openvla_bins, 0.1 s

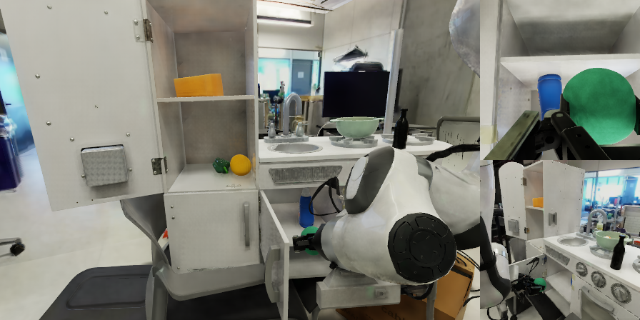R 177 194 566, -3 30 95, -100 6 -5, 52. Camera 411, -3 -97 -25

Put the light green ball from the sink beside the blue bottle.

128 128 128 128 128 128 34
